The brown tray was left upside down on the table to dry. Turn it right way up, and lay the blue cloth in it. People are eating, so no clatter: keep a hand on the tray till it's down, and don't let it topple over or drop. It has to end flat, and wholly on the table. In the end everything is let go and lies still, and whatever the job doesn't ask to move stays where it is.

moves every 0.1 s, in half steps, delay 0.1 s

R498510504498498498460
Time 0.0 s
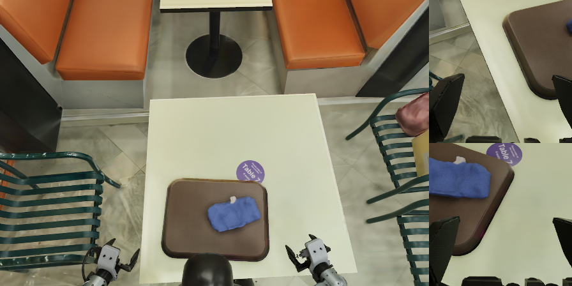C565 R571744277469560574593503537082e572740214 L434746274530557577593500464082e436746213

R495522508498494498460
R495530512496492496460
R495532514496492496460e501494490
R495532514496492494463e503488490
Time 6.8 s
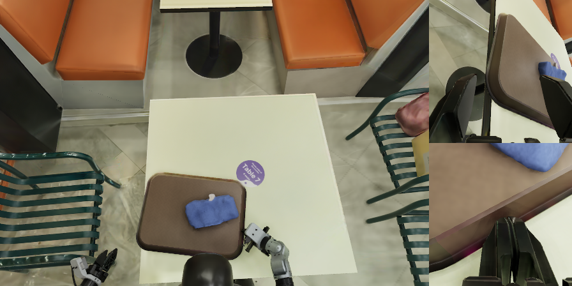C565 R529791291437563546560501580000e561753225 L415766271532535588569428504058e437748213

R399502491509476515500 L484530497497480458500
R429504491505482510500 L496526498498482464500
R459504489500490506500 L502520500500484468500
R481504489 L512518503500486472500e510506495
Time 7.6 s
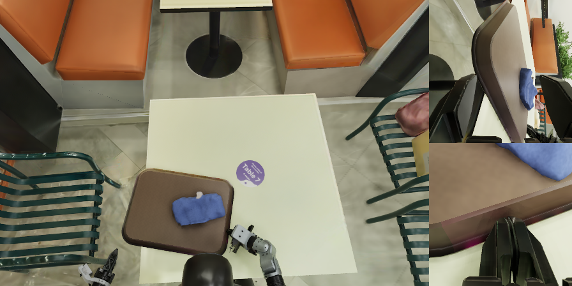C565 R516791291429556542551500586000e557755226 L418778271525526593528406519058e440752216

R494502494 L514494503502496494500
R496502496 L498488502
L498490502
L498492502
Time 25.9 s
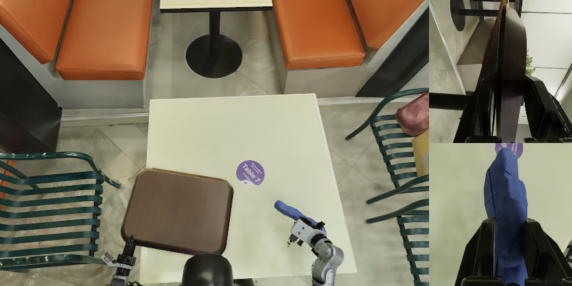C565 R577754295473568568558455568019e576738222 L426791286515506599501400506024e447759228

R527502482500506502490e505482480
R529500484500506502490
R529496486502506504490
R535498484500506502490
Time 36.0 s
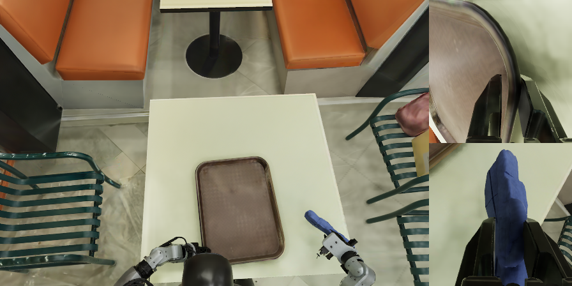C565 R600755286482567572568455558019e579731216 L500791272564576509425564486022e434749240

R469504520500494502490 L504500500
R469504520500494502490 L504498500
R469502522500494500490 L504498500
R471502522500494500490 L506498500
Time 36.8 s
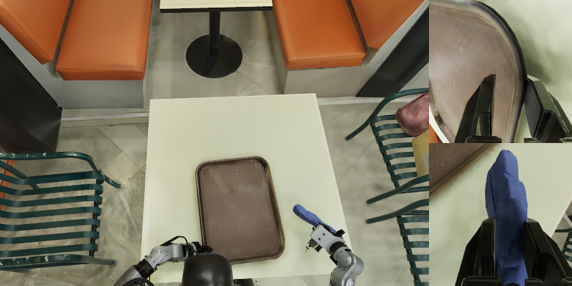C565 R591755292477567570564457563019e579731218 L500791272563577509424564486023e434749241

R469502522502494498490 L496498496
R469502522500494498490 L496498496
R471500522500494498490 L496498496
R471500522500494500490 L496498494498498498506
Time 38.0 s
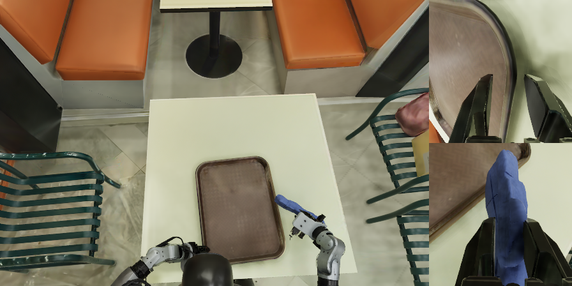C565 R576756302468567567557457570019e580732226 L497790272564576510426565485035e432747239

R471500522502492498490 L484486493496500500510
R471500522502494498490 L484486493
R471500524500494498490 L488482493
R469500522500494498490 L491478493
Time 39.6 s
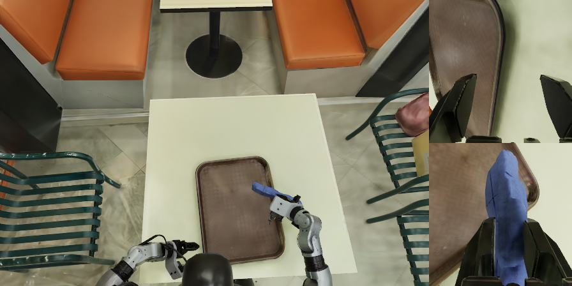C565 R557755316459567562546457578019e579733242 L484781273566575511428566479059e424734237

R469502522502494498490 L475482518495488490500
R469502522502494498490 L473482518495488490500
R471500524502494500490 L475482518495488490500
R472498526502494500490 L475484518495488490500
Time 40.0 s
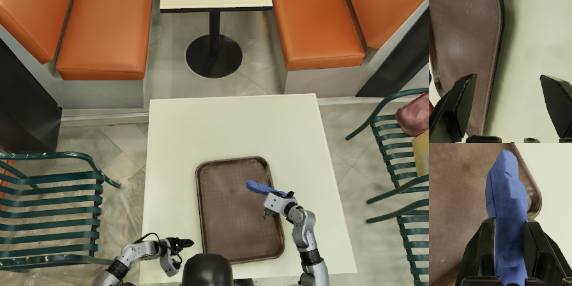C565 R552756319457567560543457579019e578733246 L480778275568572514432568474059e423731236

R469498524502494498490 L475482518495488490500
R467498524502492498490 L473482518495488490500
R469498524502492498490 L473482518495488490500
R469498524500492500490 L473482520495488490500
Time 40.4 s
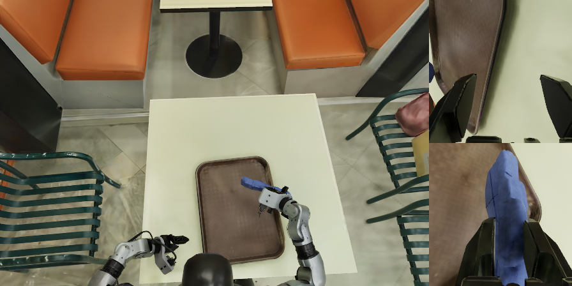C565 R548756322455567559540457581019e576733250 L476776278569570515436570470059e422728236

R467496522502492498490 L473482520495488490500
R465496524502492498490 L471482520497486490500
R473496518502494498490 L479484517499490492500
R477500518502494498490 L479484517497490492500
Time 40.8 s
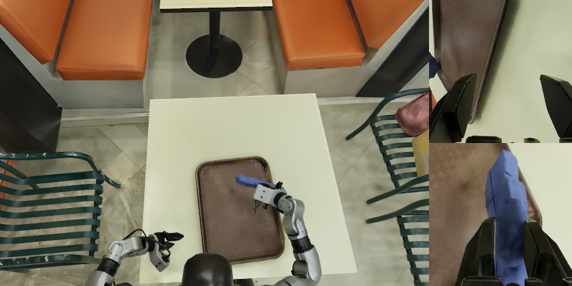C565 R543756326453568556537457582019e574734255 L471774280571568517440572465059e422726236

R475500516504494498490 L475482520497488490500
R469500520504492500490 L469480520497486490500
R467498520504492500490 L469480522497486490500
R469498522504492500490 L469478524497486490500
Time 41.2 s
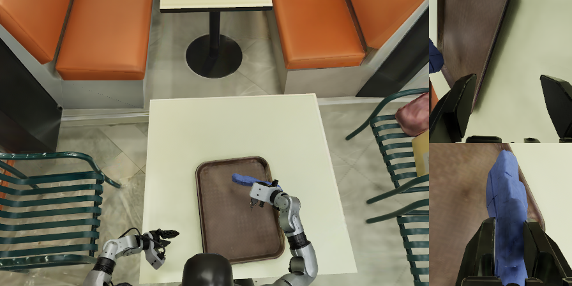C565 R540758327451568555535458584019e572734257 L468772282573566520444573461059e421725236

R469498522504492498490 L469478524497486490500
R471498520504494498490 L471482518495488490500
R477506512506496498490 L483486513497490492500
R480514503506496498490 L491490509500494494500
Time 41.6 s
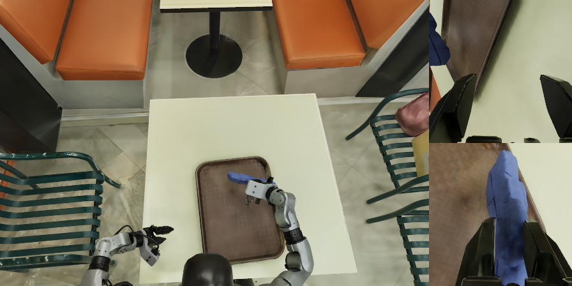C565 R537760330450568553533458585019e569735260 L464770285574563522449575457059e421724237

R482518499506496498490 L494494504
R478520497506496500490 L494494506
R480518497506496500490 L494494506
R479512491506496500490 L494496506
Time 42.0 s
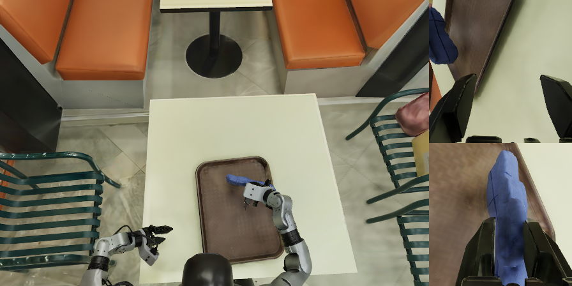C565 R535765329450568553533458585019e569737259 L463770285575562522450575456059e421724237

R479506485506496498490 L496494506
R475504480506496500490 L498496504
R475504480506496500490 L500496502
R477504481506496500490
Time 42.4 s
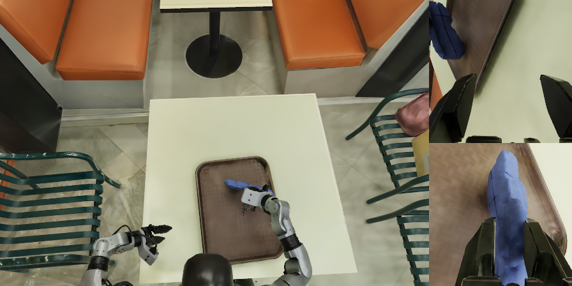C565 R534769325450568553532458585019e569739255 L463769285575562524451576456059e421724237

R477506481506496500490
R479502485
R479504485
R479506485
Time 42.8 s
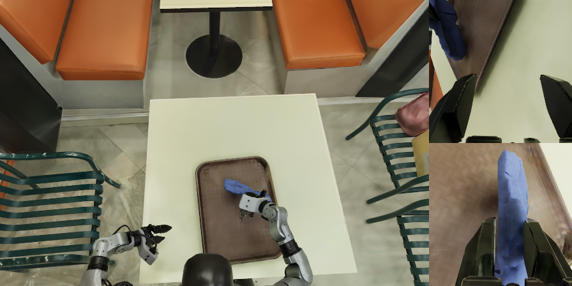C565 R532771321450568553532458585019e570741252 L463769285575562524452576456059e421724237

R479512481
R479512481
R479512481
R477512481
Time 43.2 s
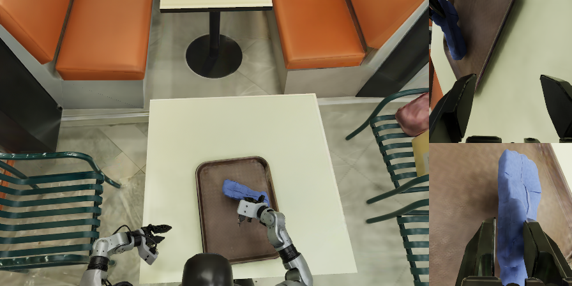C565 R531775316450568553532458585019e570743248 L463769285575562524452576456059e421724237

R479506487
R479508489
R481512487
R479516485
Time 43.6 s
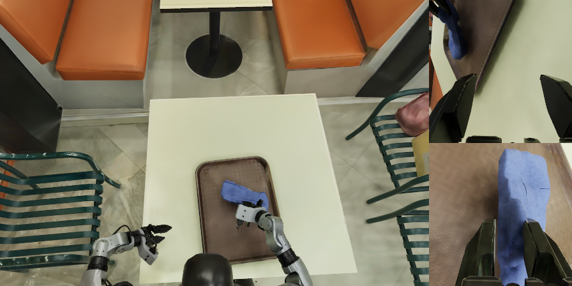C565 R530778313450568553532457585019e570745246 L463769285575562524452576456059e421724237

R479512487
R479510489504496500490
R479510489
R481508491
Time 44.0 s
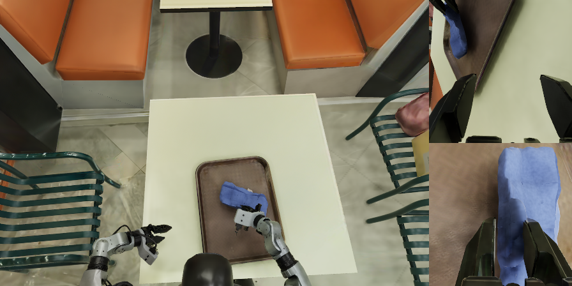C565 R528782310450569553532457585019e569746243 L463769285575562524452576456059e421724237

R481508491504496502490
R482504495504496502490
R482504495504496502490
R484504497
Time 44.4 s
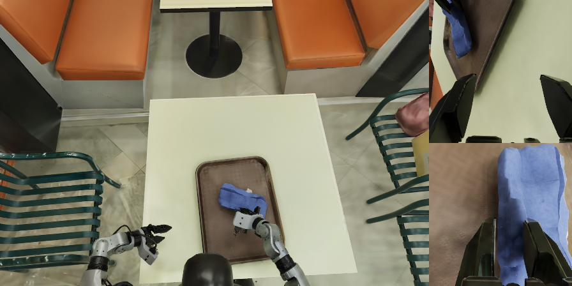C565 R528784309450568553532457585019e569747242 L463769285575562524452576456059e421724237

R486506497
R486506497
R486506497
R484504497
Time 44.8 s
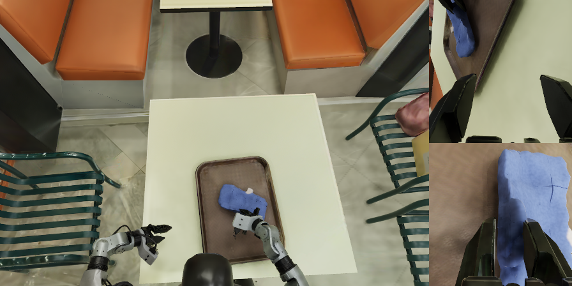C565 R528785308450568554532457584019e569747241 L463769285575562524452576456059e421724237

R484502499
R484502499
R486504497
R486504497
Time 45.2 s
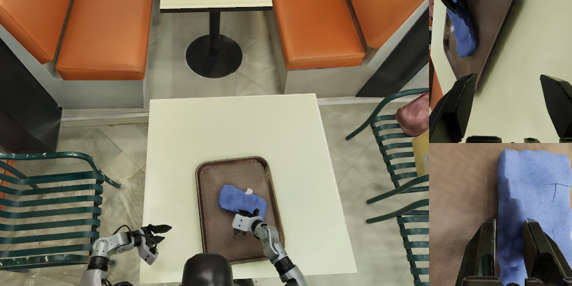C565 R527787307450568554532457584019e568748240 L463769285575562524452576456059e421724237

R484504497
R484504497
R484504495
R486506495
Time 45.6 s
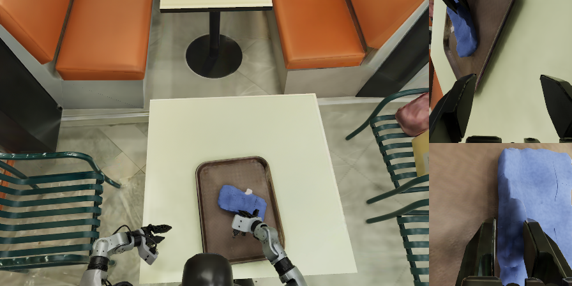C565 R527787307450567554532456584019e568748240 L463769285575562524452576456059e421724237

R486508493
R486510493
R486508493500496500540
R488508493498496498540
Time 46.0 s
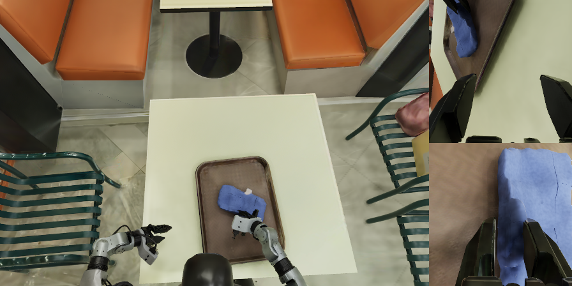C565 R527788307450567555532455583022e568748240 L463769285575562524452576456059e421724237

R488504495500496500532
R486498499500496500512
R486500497
R490500497
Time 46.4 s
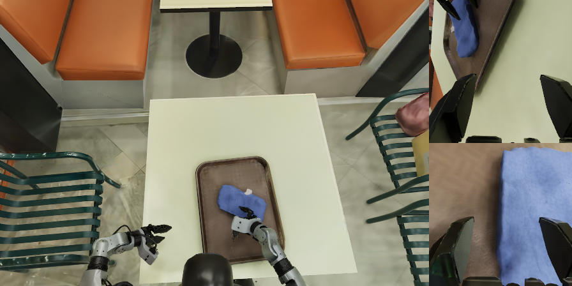C565 R526788307450567555532455584057e568748239 L463769285575562524452576456059e421724237

R492500499
R494500498
hold
hold
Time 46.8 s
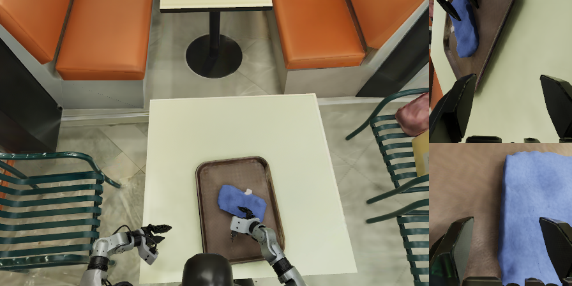C565 R525788307449567554531456584057e567748240 L463769285575562524452576456059e421724237

hold
hold
R503492492500500500513
R507484484500500500513
R513478479500500500507
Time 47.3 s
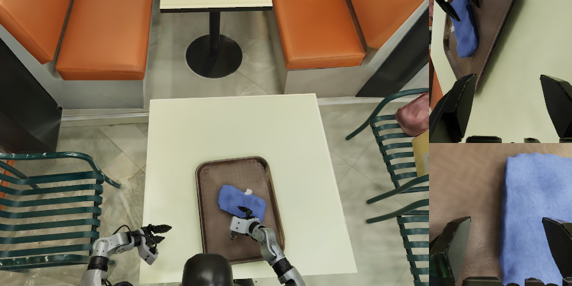C565 R525788305449568553530456585066e568748239 L463769285575562524452576456059e421724237

R515472481
R511470489
R511468489
R513470489
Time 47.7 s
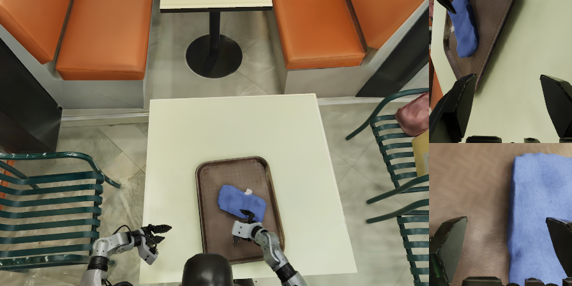C565 R527785301449569552530457585069e570747236 L463769285575562524452576456059e421724237

R515468485
R515466485
R515466487
R512474493
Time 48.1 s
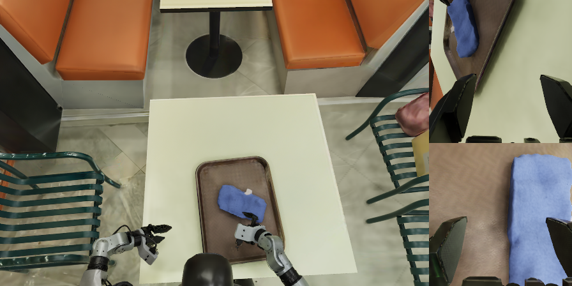C565 R529781298449569552530457585069e572745232 L463769285575562524452576456059e421724237

R514474497
R520474497
R524470496
R524468496
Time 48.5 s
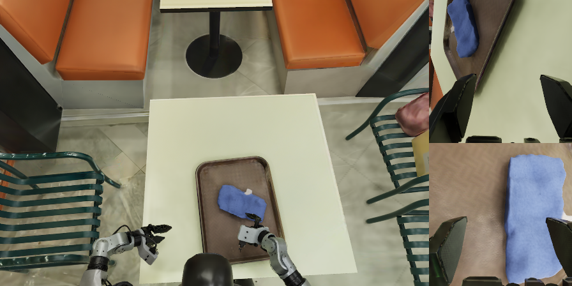C565 R531777296449569552530457585069e574743230 L463769285575562524452576456059e421724237

R524466498
R524468498
R524468500
R524468500
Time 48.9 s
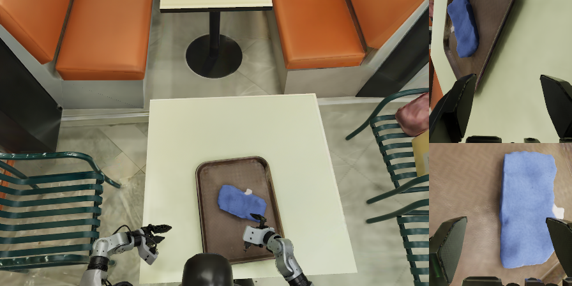C565 R536773295449568552530457585069e576739228 L463769285575562524452576456059e421724237

R526468500
R526466500
R526466500
R526466502
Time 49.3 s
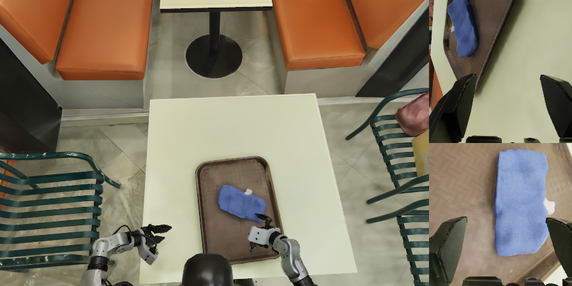C565 R539769294449568552530457585069e577737226 L463769285575562524452576456059e421724237

R526468502
R522474503
R516484503
R510490503
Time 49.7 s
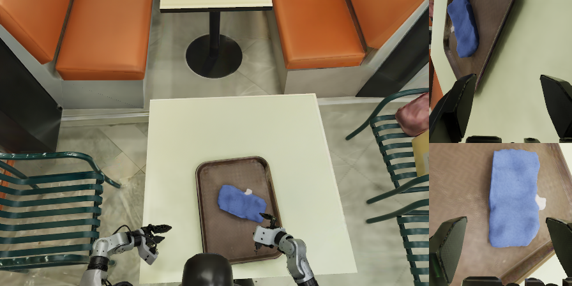C565 R542765294449568553530457585069e578735225 L463769285575562524452576456059e421724237

R506494504
R506496504
R506496502
R506496502
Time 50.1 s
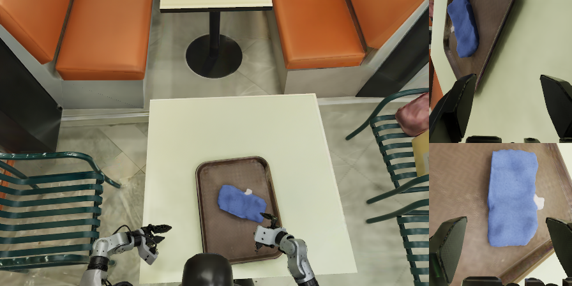C565 R543765294449568553530457585069e579735225 L463769285575562524452576456059e421724237

R504496504
R502496504
R502498502
hold
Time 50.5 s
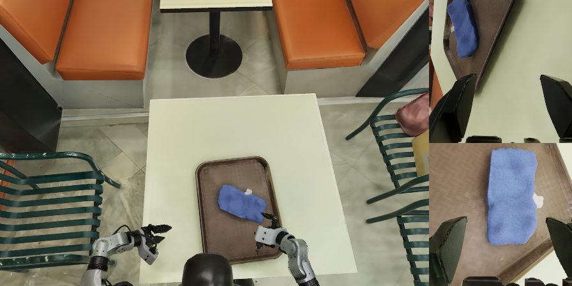C565 R543764294449568553531456585069e579735225 L463769285575562524452576456059e421724237

hold
hold
hold
hold
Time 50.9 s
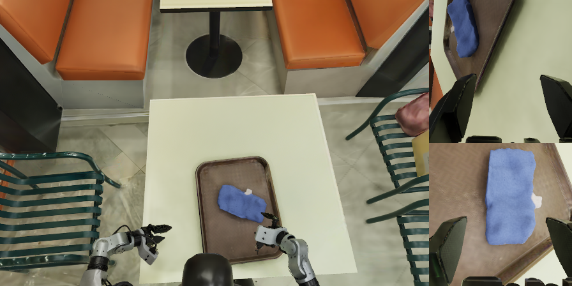C565 R543764295449567554531456584069e579735225 L463769285575562524452576456059e421724237

hold
hold
hold
hold
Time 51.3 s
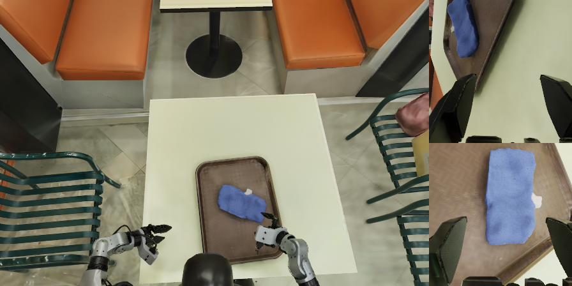C565 R543764295449567554531456584069e579735225 L463769285575562524452576456059e421724237

hold
hold
hold
hold
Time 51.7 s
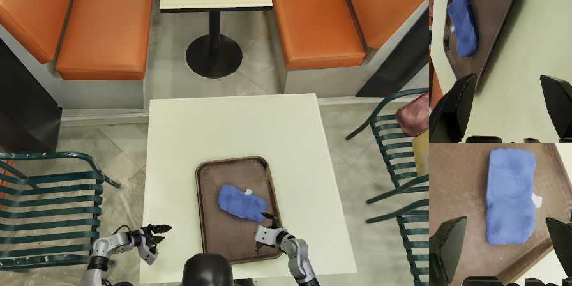C565 R543764294449567553531456584069e579735225 L463769285575562524452576456059e421724237

done
